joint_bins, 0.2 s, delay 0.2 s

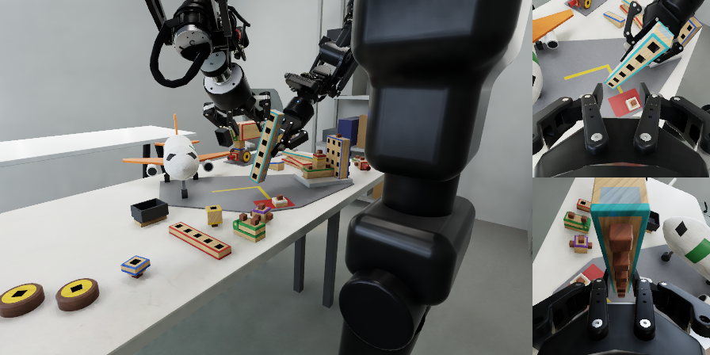R joints 94 -15 -48 82 -108 -26 7, 354 -1 138, 13 76 -64, 95 8 30, 32. L joints -92 53 35 -110 82 2 -8, 327 104 206, 30 -70 -64, -84 -52 17, 51. Camera -131 587 296, 62 -73 -29, -77 -64 0

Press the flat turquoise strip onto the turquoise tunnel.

128 128 128 128 128 128 128 1 122 119 129 126 147 127 136 149
